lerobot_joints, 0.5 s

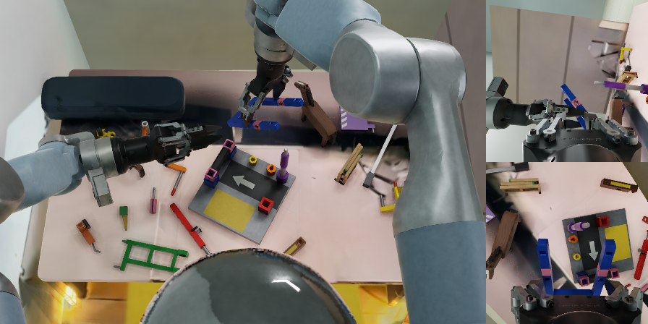R joints 43 90 -132 45 -66 47 46, 606 -96 173, -10 12 -99, -68 72 15, 88. L joints -19 -71 124 -49 16 -38 -76, 553 -5 203, 15 -99 -2, -12 0 -99, 28. Camera 5 8 1215, 43 -5 -90, -11 -99 0
{"right_j1.pos": 42.6, "right_j2.pos": 90.1, "right_j3.pos": -131.9, "right_j4.pos": 45.4, "right_j5.pos": -66.0, "right_j6.pos": 46.7, "right_j7.pos": 46.2, "right_grip.pos": 85, "left_j1.pos": -18.8, "left_j2.pos": -71.0, "left_j3.pos": 123.7, "left_j4.pos": -49.3, "left_j5.pos": 15.8, "left_j6.pos": -37.9, "left_j7.pos": -75.8, "left_grip.pos": 27}

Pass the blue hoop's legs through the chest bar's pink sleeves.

{"right_j1.pos": 45.3, "right_j2.pos": 84.9, "right_j3.pos": -136.8, "right_j4.pos": 51.5, "right_j5.pos": -67.9, "right_j6.pos": 37.2, "right_j7.pos": 58.9, "right_grip.pos": 45, "left_j1.pos": -18.8, "left_j2.pos": -71.0, "left_j3.pos": 123.7, "left_j4.pos": -49.3, "left_j5.pos": 15.8, "left_j6.pos": -37.9, "left_j7.pos": -75.8, "left_grip.pos": 28}
